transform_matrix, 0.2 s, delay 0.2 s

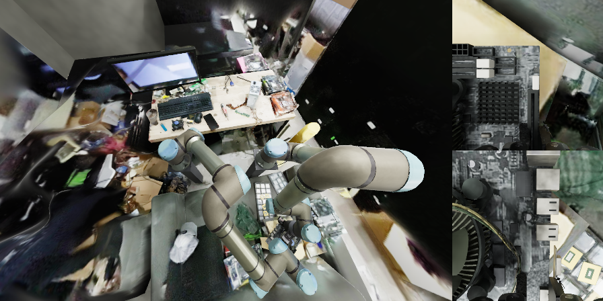R -434 -386 -100, -2 4 -100, 76 65 0, 20. L -587 -325 -97, -1 0 -100, -65 76 1, 10. Camera -294 -4 874, 39 -2 -92, -2 -100 1
right matrix: -0.650 0.760 -0.025 -0.434 0.759 0.650 0.035 -0.386 0.043 0.004 -0.999 -0.100; gripper: 0.020
left matrix: -0.763 -0.646 -0.008 -0.587 -0.646 0.763 0.001 -0.325 0.006 0.006 -1.000 -0.097; gripper: 0.010

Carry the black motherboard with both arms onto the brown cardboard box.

right matrix: -0.650 0.759 -0.025 -0.447 0.759 0.651 0.036 -0.396 0.044 0.004 -0.999 -0.104; gripper: 0.000
left matrix: -0.763 -0.647 -0.005 -0.599 -0.647 0.763 0.001 -0.336 0.003 0.004 -1.000 -0.102; gripper: 0.000
